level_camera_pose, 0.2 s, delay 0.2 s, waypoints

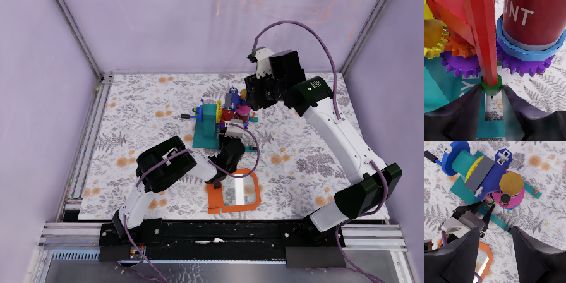R 119 655 545, -43 64 63, 85 7 51, 41. L 58 894 571, 9 17 98, 99 5 -10, 22. Camera 965, -1 86 51, 100 1 0
R530664386457564563585507551041 L514723393509517598599505490022

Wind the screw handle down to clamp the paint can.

R529660392460557572587498549040 L515723393509515598599504490000
